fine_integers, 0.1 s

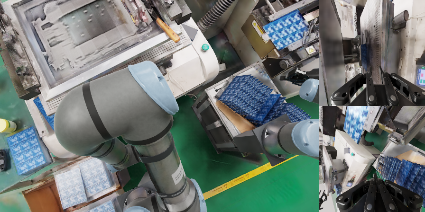R 222 -482 -36, 47 38 -80, -60 -53 -60, 0. L 482 173 50, 88 5 -47, -47 -2 -88, 27. Camera 183 153 858, 17 -8 -98, -42 -91 0
22179,-48179,-3563,-23096,10506,-3807,0,48192,17296,4972,-15865,15122,-9076,2691

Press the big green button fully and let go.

32908,-44047,-1482,-22264,10012,-5676,0,48187,17303,4968,-15879,15140,-9062,2693
